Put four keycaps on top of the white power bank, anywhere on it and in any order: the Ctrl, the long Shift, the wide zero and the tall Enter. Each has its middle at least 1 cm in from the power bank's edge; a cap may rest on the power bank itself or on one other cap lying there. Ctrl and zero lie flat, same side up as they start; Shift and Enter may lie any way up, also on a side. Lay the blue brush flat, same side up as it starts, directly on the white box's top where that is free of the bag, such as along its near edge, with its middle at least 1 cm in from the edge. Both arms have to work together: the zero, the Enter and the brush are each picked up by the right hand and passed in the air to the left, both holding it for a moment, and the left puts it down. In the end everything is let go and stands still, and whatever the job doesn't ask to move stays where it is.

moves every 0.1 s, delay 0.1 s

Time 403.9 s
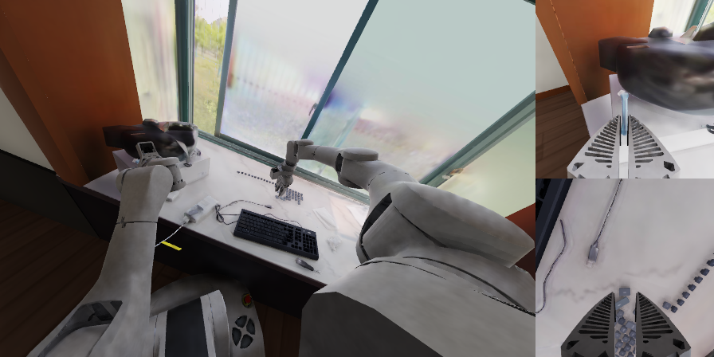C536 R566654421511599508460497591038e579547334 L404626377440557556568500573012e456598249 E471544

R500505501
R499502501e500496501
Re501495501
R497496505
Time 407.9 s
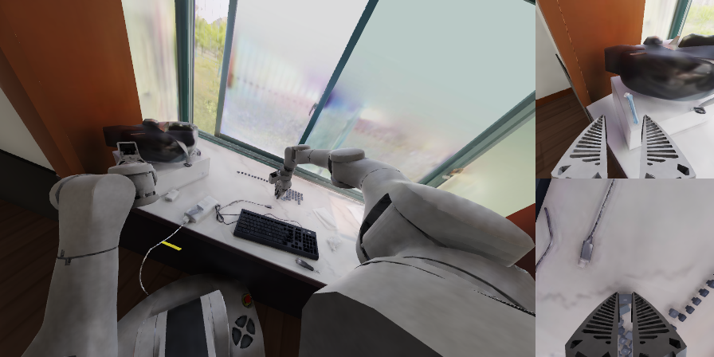C536 R567661422511599509459496591023e576549335 L406619364448557564578501563068e451603237 E471544

L499499493
L499500493500502500500
L501500494
L499500494
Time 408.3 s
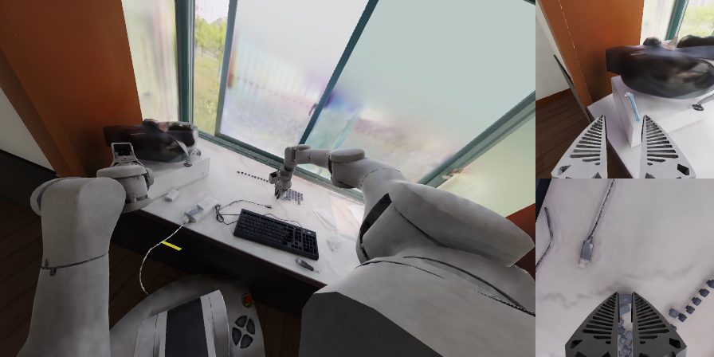C536 R567661422511599509459496591023e576549335 L406618362449556565579501561068e451604235 E471544

L500501497
L500501498
hold
hold
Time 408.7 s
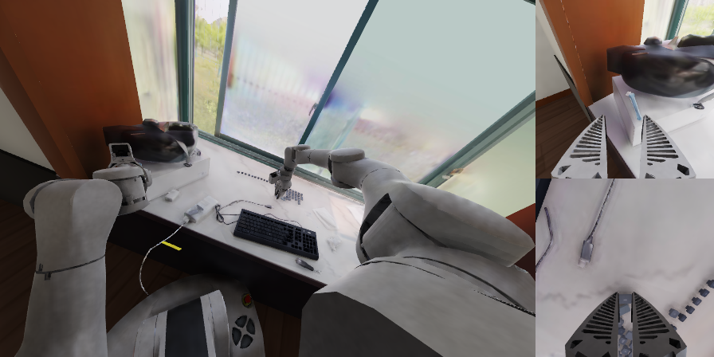C536 R567661422511599509459496591023e576549335 L405618360449556565579501561068e451604234 E471544

hold
R500499500
R500498500
R500495500
R500493500
R499487499
R497482499
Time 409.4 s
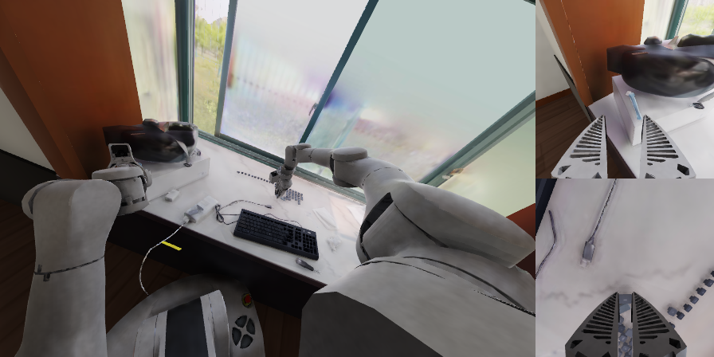C536 R567660422511599509459496591023e576548335 L405618360450556565580501561068e451604233 E471544

R487477495500501500500
R477475490
R460477484501505500500
R448480480501508499500
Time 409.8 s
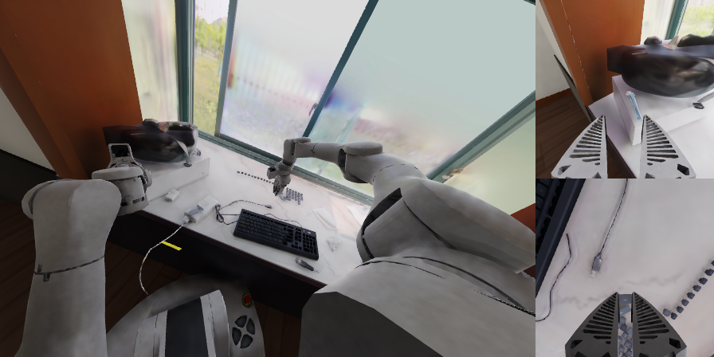C536 R561652418510599507460497592023e581542335 L405618360450556565580501561068e451604233 E471544

R435486475501513500500
R426490474501516500500
R427494474501516499500
R429497473500516499500
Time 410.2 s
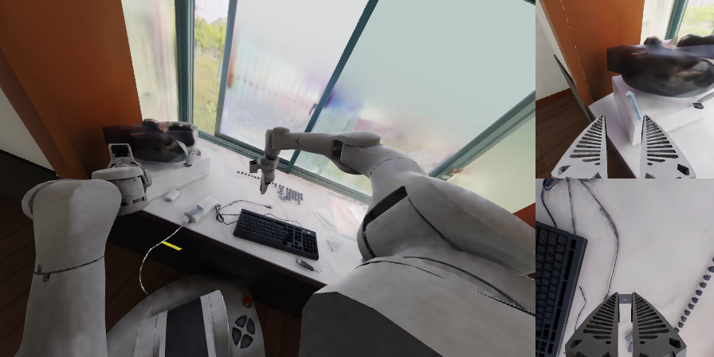C536 R537646408512599506478497598023e575538338 L405618360450556565580501561068e451604233 E471544

R431498472500516499500
R432498473501516499500
R432499472500516499500
R432500471500516499500
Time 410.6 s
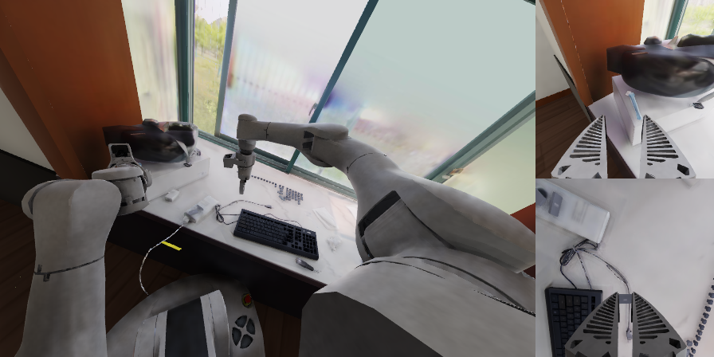C536 R509643396513599503503496600023e553541341 L405618360450556565580501561068e451604233 E471544

R437503473500514500500
R442506473500512500500
R454510480500508499500
R462507492502504499500
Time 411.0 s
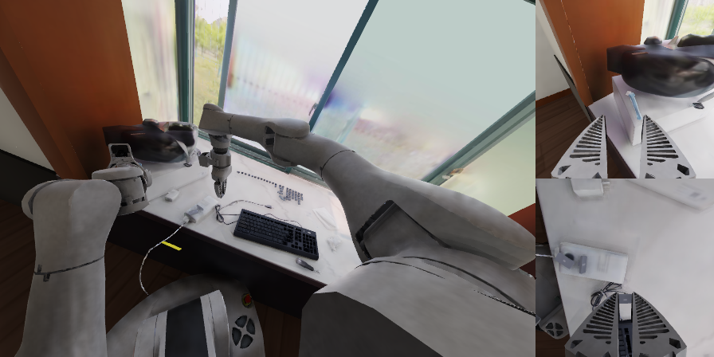C536 R483645383514599498526498596023e524545335 L405618360450556565580501561068e451604233 E471544

R475509493
R487510494
R496506499
R499503501
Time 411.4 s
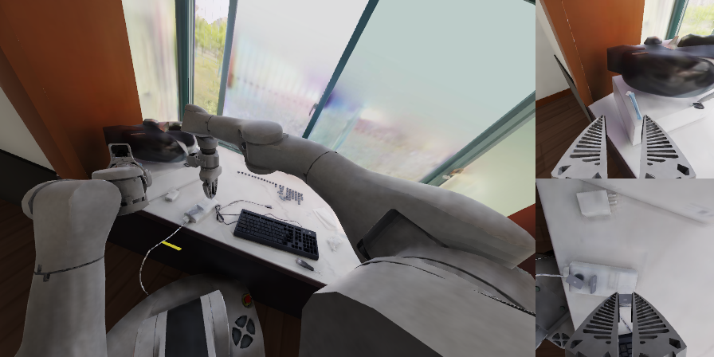C536 R474647380514599499529497596023e511548326 L405618360450556565580501561068e451604233 E471544

R500501502
Re504499503
R501501502e504499503
R498498504
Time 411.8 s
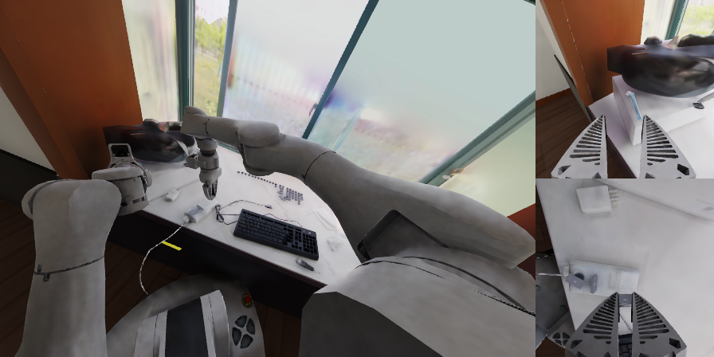C536 R474648380515599498529497596023e511549326 L405618360450556565580501561068e451604233 E471544

hold
R502501501
hold
hold
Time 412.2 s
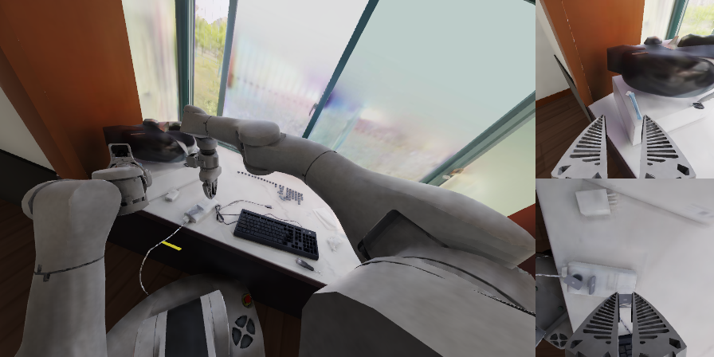C536 R474648381514599500528496596023e511549326 L405618360450556565580501561068e451604233 E471544

hold
hold
R499502500500498500500
R500503500500497500500
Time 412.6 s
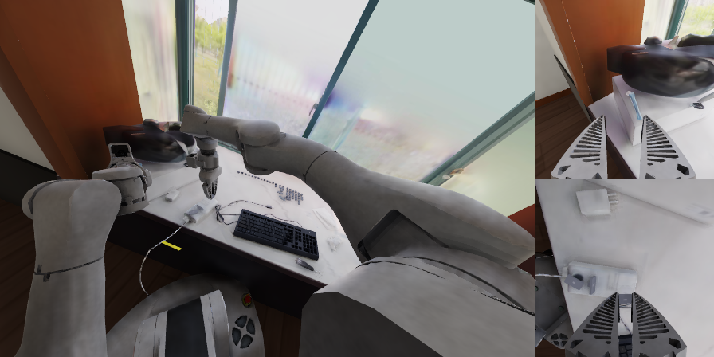C536 R474648381514599499528496596023e511548326 L405618360450556565580501561068e451604233 E471544

R500506500500494500500e511496509
R500508499500492501500
R499507502500492501500
R501508501500492500500e509500505
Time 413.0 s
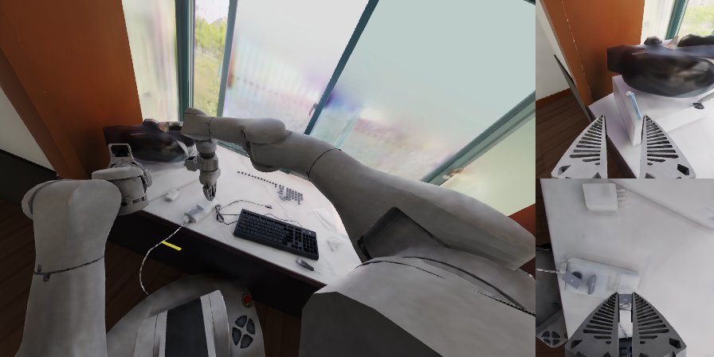C536 R474651380514599501519496598023e515547329 L405618360450556565580501561068e451604233 E471544

R500507501500494500500
R501505502500497500500
R501503501
R502503500
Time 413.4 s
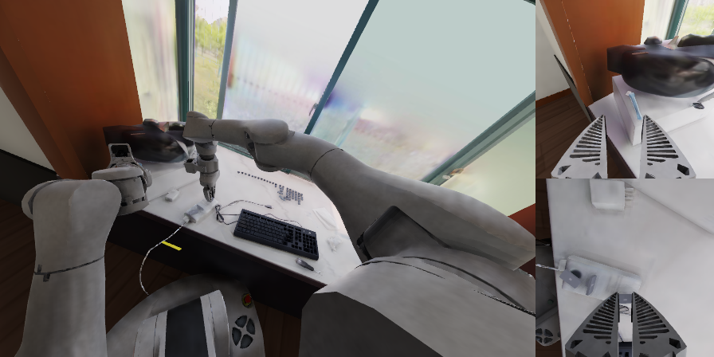C536 R474653381514599501513497599023e517547330 L405618360450556565580501561068e451604233 E471544

R502502500500500499514
R501502501501500499512
R500501500500499500507
hold
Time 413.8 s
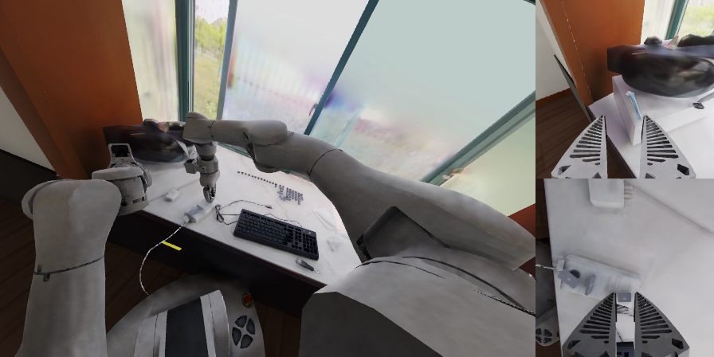C536 R474653381514599502513496599033e516548330 L405618360450556565580501561068e451604233 E471544

hold
hold
hold
R500498500
R500495500
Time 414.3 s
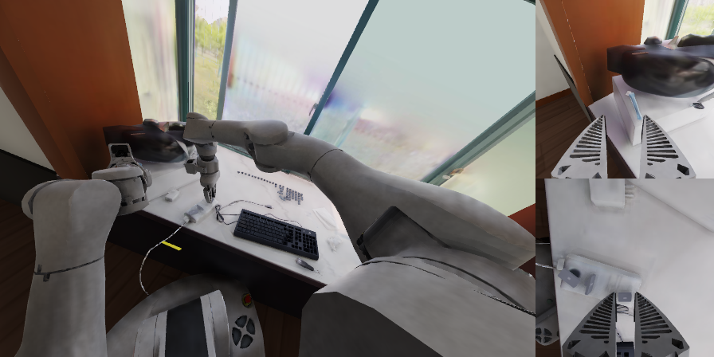C536 R474653380514599501512497599033e517547330 L405618360450556565580501561068e451604233 E471544

R500492501
R501486501
R502482500e505480508
R513483504501503501495e520476515
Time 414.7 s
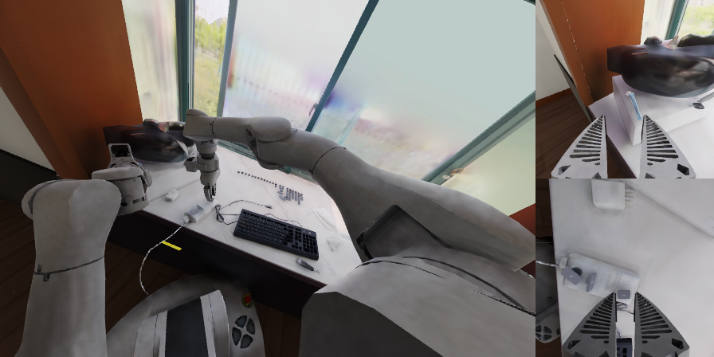C536 R475650380514599501512497599033e519545332 L405618360450556565580501561068e451604233 E471544

R521483514503504503495
R544490519502507504500
R560496523502509505500
R570500526502510506500
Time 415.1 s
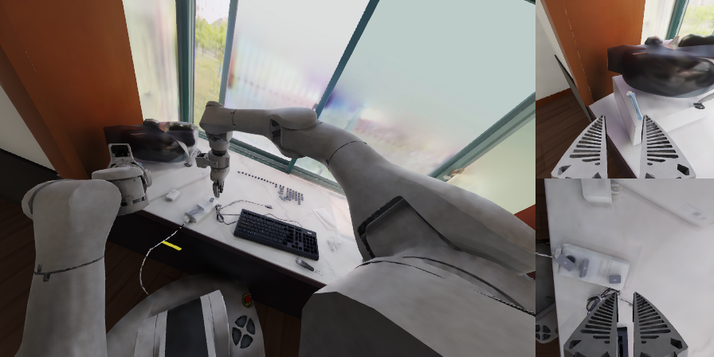C536 R485645386509599504517495598029e533538339 L405618360450556565580501561068e451604233 E471544

R573501526502510506500
R574502528502511507500
R576502529502511508500
R575502529503511508500
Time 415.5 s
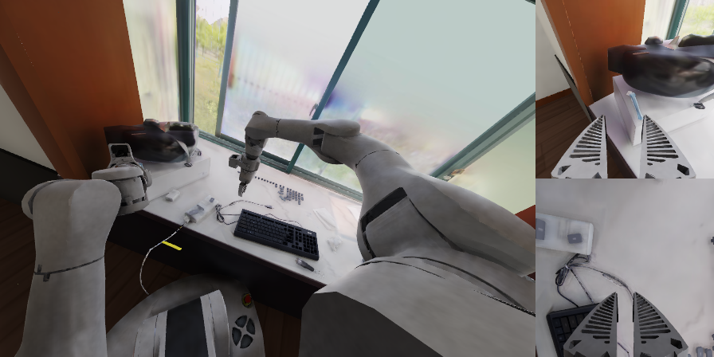C536 R513646398501600506531494595029e562537341 L405618360450556565580501561068e451604233 E471544

R571501528503510507500
R570501527503510507500
R569501528503510507500
R569502528503510507500
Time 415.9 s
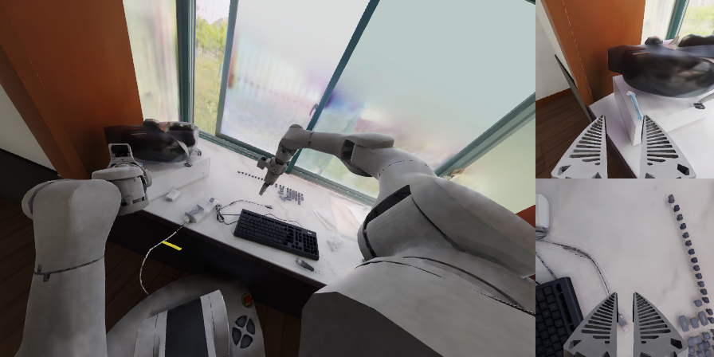C536 R541648410492599510544495590029e582537335 L406618360450556565580501561068e451604233 E471544

R567503526502509507500
R558509520502507505500
R548514517502506503500
R530518509500503501500e495520499
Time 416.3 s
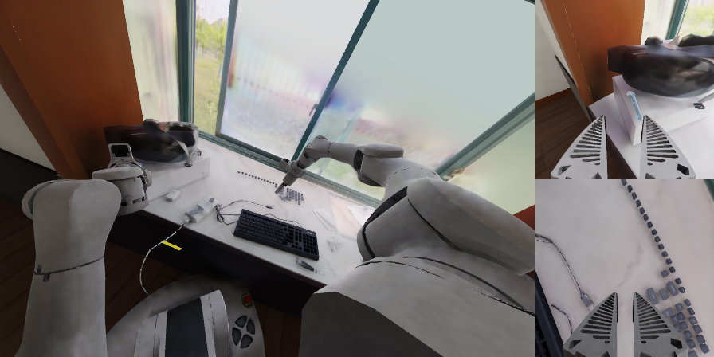C536 R563649420485598514553496585029e589539331 L406618360450556565580501561068e451604233 E471544

R516518504e492520501
R509519496
R506512498
R502505500
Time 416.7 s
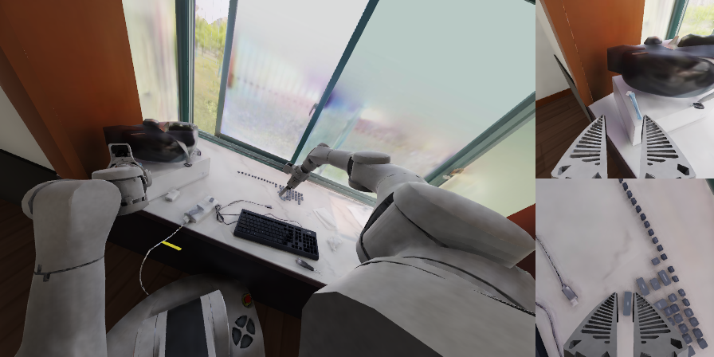C536 R572655423485598515555496583029e586546331 L406618360450556565580501561068e451604233 E471544

hold
hold
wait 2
R500501501500502501500
R500502501500503501500
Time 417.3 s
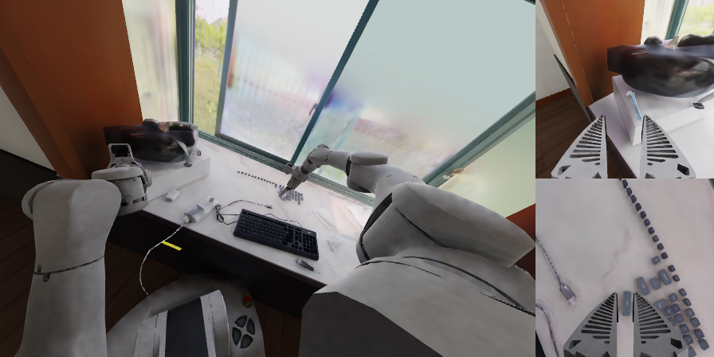C536 R572656423485598515555496583029e586547331 L406618360450556565580501561068e451604233 E471544

R500504501500505500500
R502505503500506500500
R503506502500505500500
R502507501500504500500
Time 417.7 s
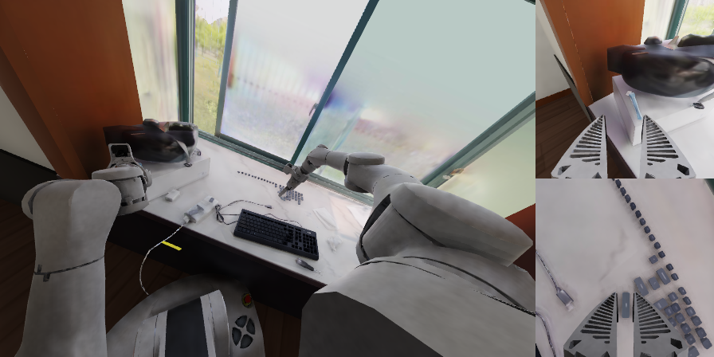C536 R572657424485598516559496580029e584548331 L406618360450556565580501561068e451604233 E471544

R501507500
R501507500
R501505500
R499504501
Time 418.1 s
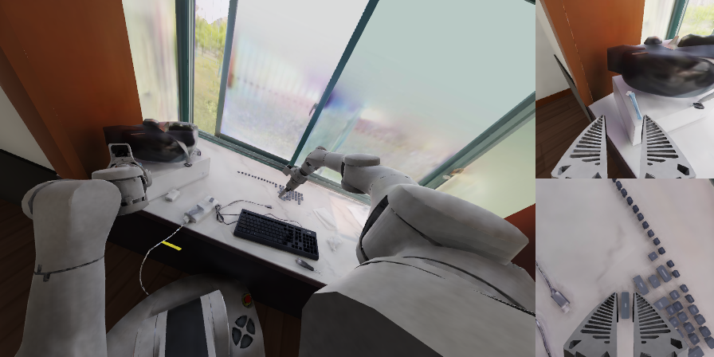C536 R573660424486598516561496579029e583550332 L406618360450556565580501561068e451604233 E471544

R499504501
R498504501
R499503501
R499501501
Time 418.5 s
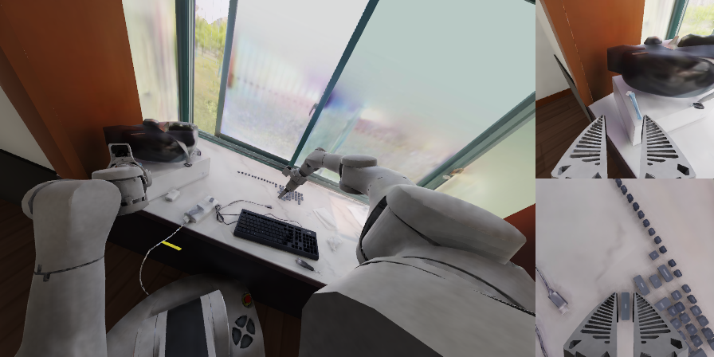C536 R573661424486598516561496579029e582551332 L406618360450556565580501561068e451604233 E471544

hold
R498500501500501501495
R498500501500501501495
R499500500500500500492
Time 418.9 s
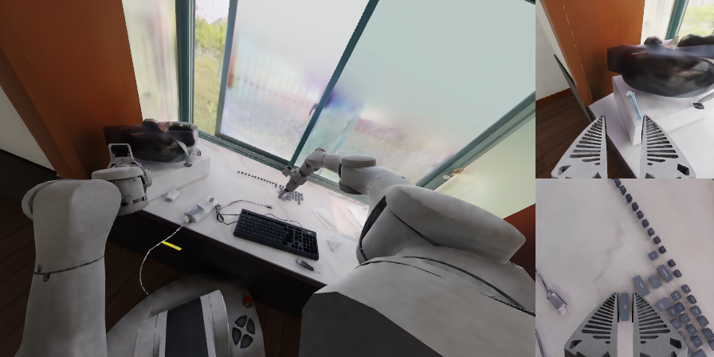C536 R573661424486598516562496578025e582551332 L406618360450556565580501561068e451604233 E471544

R499500500500500500492
R500500500500500500492
R501500500500500500493
R501500500500500500494
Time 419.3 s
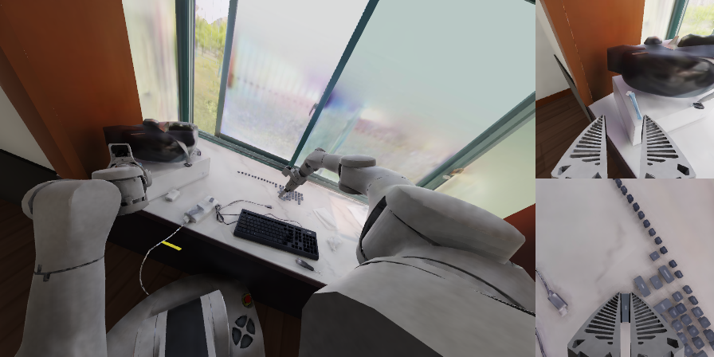C536 R573662424485598516562496579014e582551332 L406618360450556565580501561068e451604233 E471544

R500500500500500500494
R500500500500500500495
R500500500500500500506
hold
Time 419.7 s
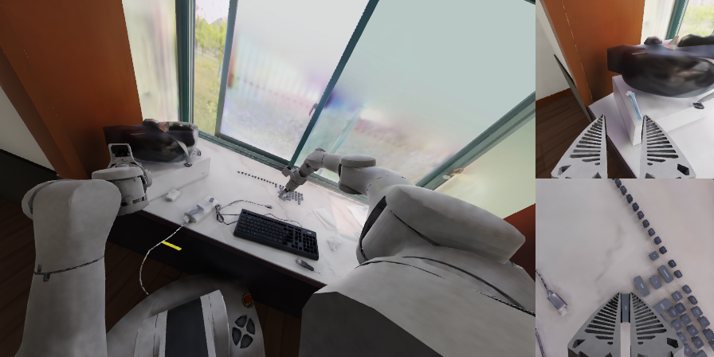C536 R573661424485598516562496579014e582551332 L406618360450556565580501561068e451604233 E471544

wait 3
R500499500
R500498500
R500494500
R500491500
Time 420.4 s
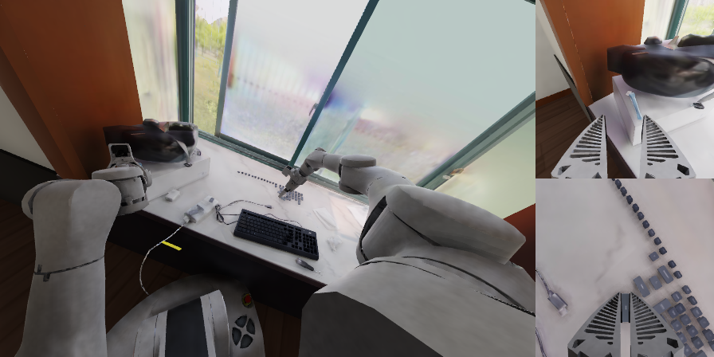C536 R573661424485598516562496579014e582551332 L406618360450556565580501561068e451604233 E471544

R500486499
R500483498
R490479494
R480476490
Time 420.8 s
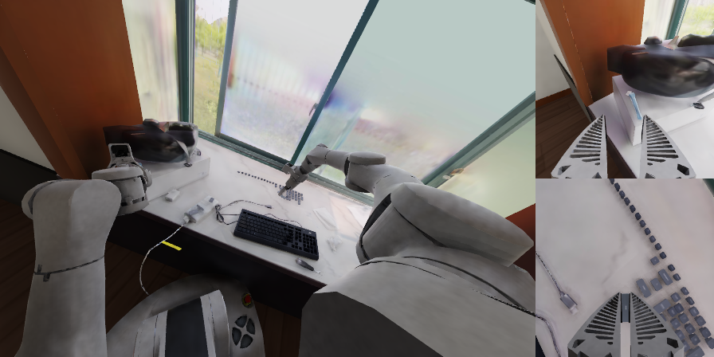C536 R570656423484598516562497579014e585547331 L406618360450557565580501561068e451604233 E471544

R459476481
R443479476500499500500
R436486472500497500500
R437492472e494506503
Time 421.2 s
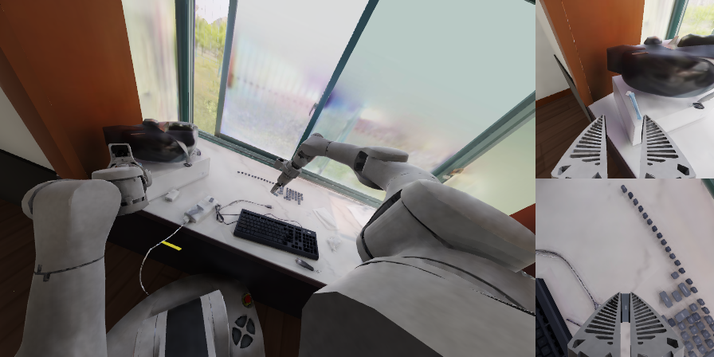C536 R551648415484597516561497579014e589541330 L406618360450557565580501561068e451604233 E471544

R437496471500497499500e487511506
R441506463498496498500
R438504466498496498500
R436501469499497498500
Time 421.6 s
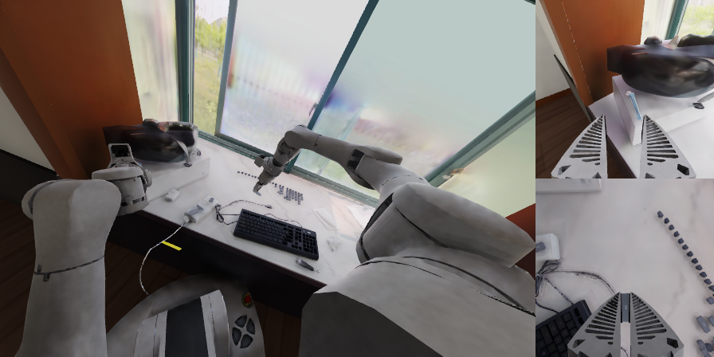C536 R524644403483597516558497581014e584544333 L406618360450557565580501561068e451604233 E471544

R432500468499496498500
R430500467499496499500
R431499469500496499500
R434499471500496499500
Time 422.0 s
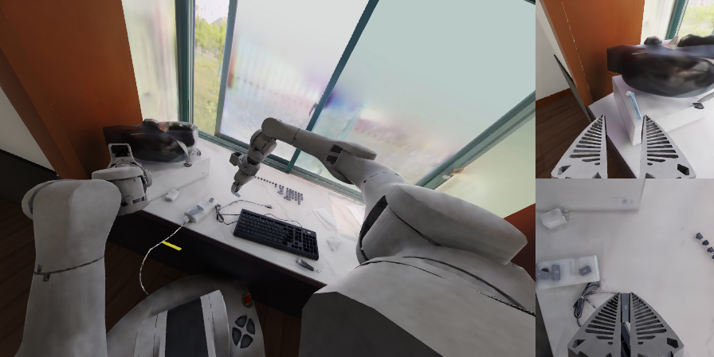C536 R496643390483597515556497583014e570547337 L406618360450557565580501561068e451604233 E471544

R438501474500496499500
R442503477501497499500
R454508482e468497503
R464512487e475497501
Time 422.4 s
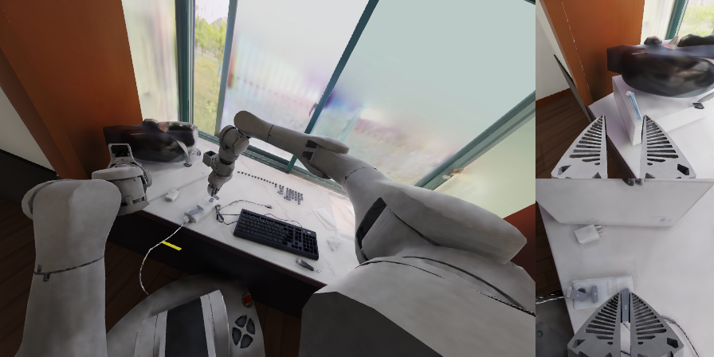C536 R473645379484598514552497585014e554550339 L405618360450557565580501561068e451604233 E471544

R476505497
R487504498
R497503500
R500503500
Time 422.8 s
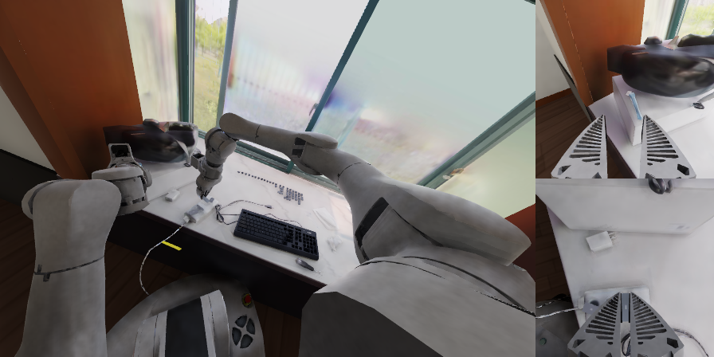C536 R464647376483598514552497585014e547549339 L406618360450557565580501561068e451604233 E471544

R501502501
R502501501
R502501502
R502501501
R501501501
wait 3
R500502501
R500503501
R500506499
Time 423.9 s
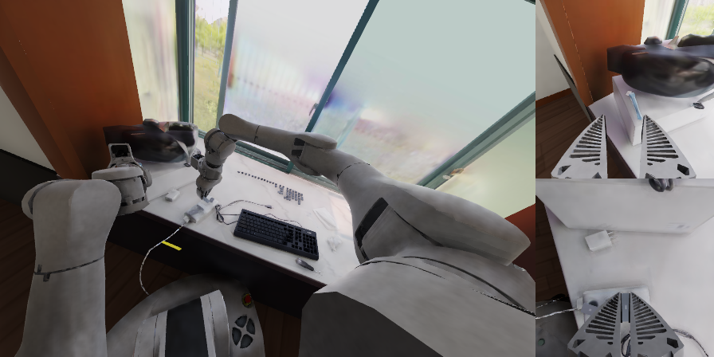C536 R465648376484598515552496585014e547550339 L406618360450557565580501561068e451604233 E471544

R500508499
R500510498e502497501
R499510499e501496501
R495501502
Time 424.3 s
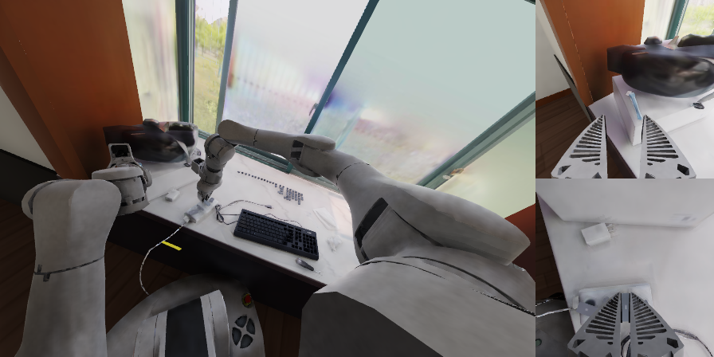C536 R466653376485598514552496585014e547550339 L406618360450557565580501561068e451604233 E471544

R497501501
R499501501
hold
R499500500500500501514
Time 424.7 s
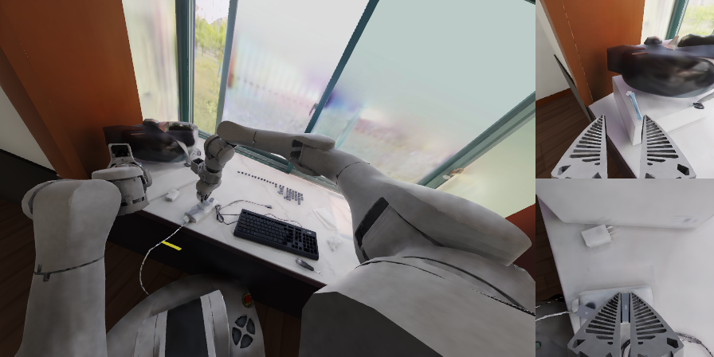C536 R465653376484598515552496585014e547550339 L406618360450557565580501561068e451604233 E471544

R499500500500500501512
R499500499499500500507
hold
hold
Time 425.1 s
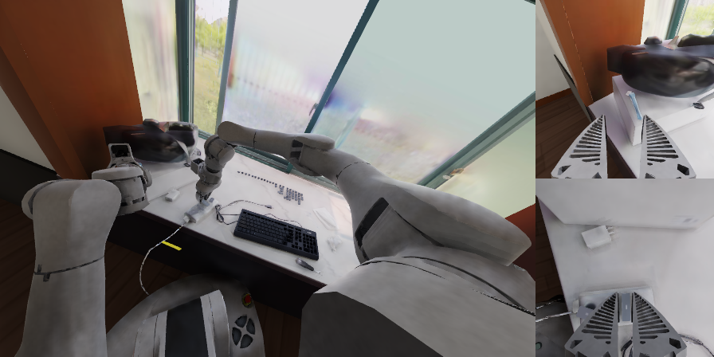C536 R465654376483598514552496585024e547550339 L406618360450557565580501561068e451604233 E471544

hold
R501498500
R500497500
R500494500e502490503
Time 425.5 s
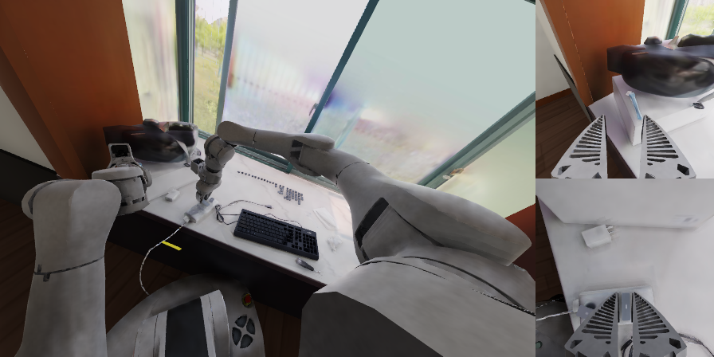C536 R465654376484598514552497585024e547550339 L406618360450557565580501561068e451604233 E471544

R500491500e503489503
R496483501
R497482500
R505481500
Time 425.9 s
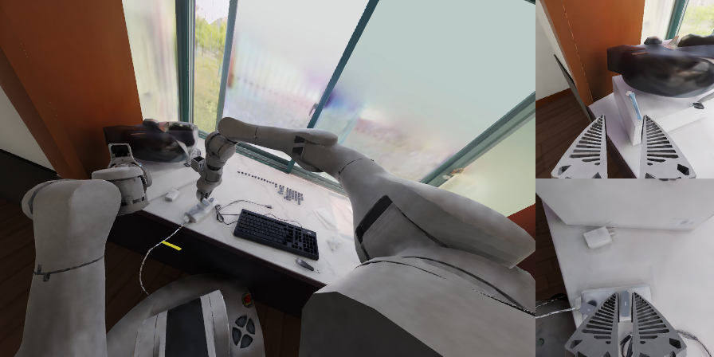C536 R465650376484598514552496585024e548546340 L406618360450557565580501561068e451604233 E471544

R512480499
R520483500
R524485501
R520490500
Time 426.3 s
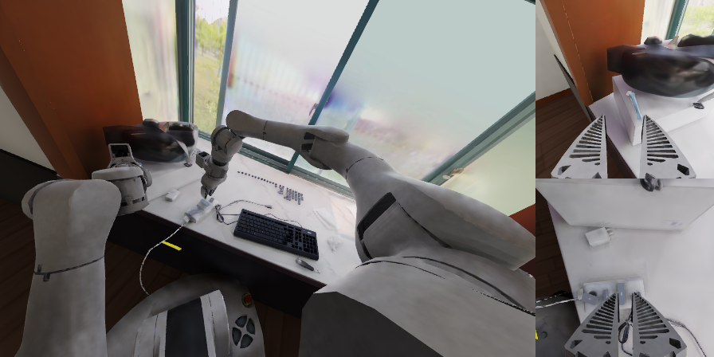C536 R471643376484598514552496586024e553543341 L406618360450557565580501561068e451604233 E471544

R513493500e515489500
R505496499e508491501
R497495501
R496498500
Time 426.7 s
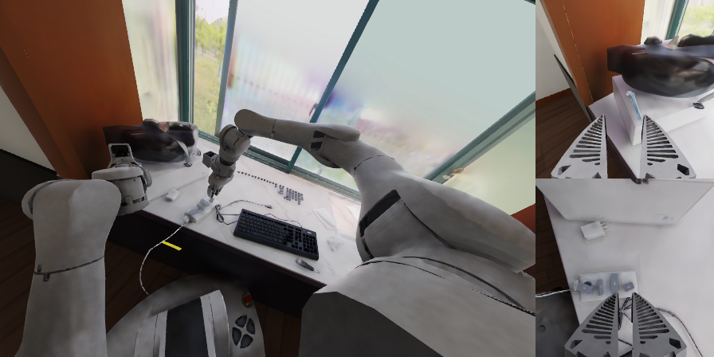C536 R476641376485598514552496586024e559540341 L406618360450557565580501561068e451604233 E471544

R497499499
R498499499
R498499499
hold
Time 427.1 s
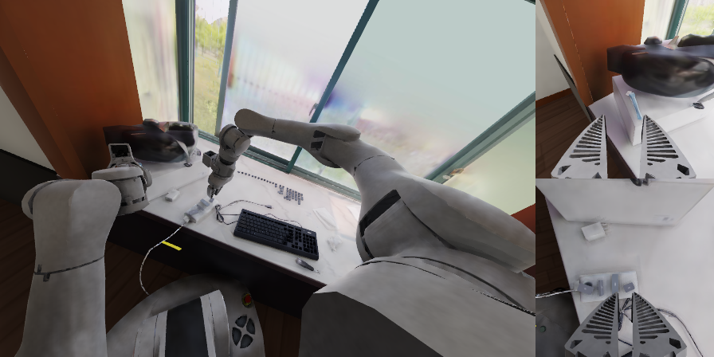C536 R476641376484598514552496585024e559540341 L406618360450557565580501561068e451604233 E471544

hold
hold
hold
hold
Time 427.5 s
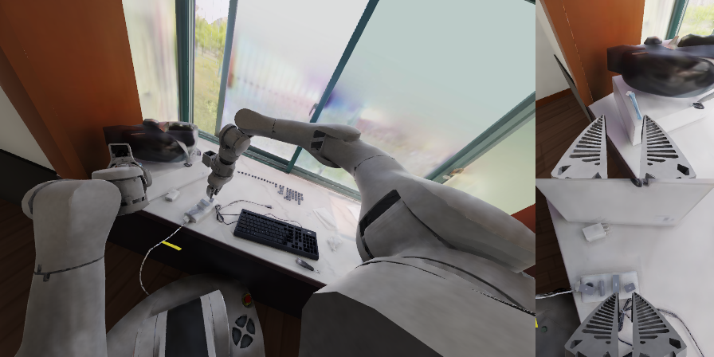C536 R476641376484598514552497585024e559540341 L406618360450557565580501561068e451604233 E471544

hold
hold
hold
hold
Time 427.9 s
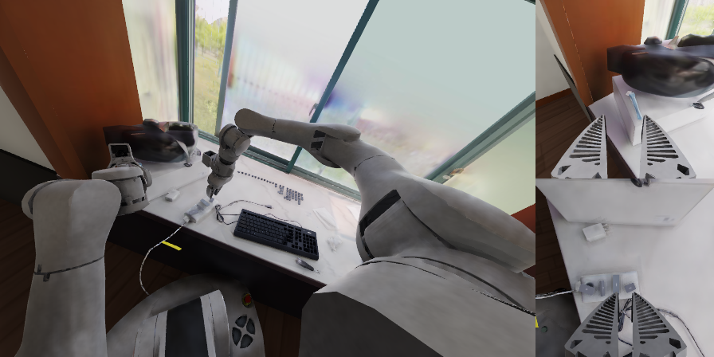C536 R475641376484598514552497585024e559540341 L406618360450557565580501561068e451604233 E471544

hold
hold
hold
hold
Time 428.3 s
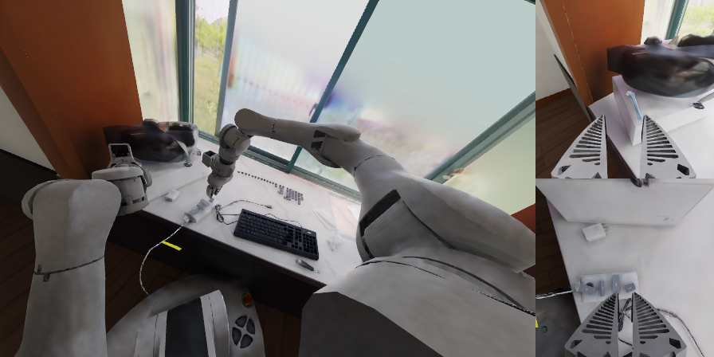C536 R476641376484598514552497585024e559540341 L406618360450557565580501561068e451604233 E471544

done
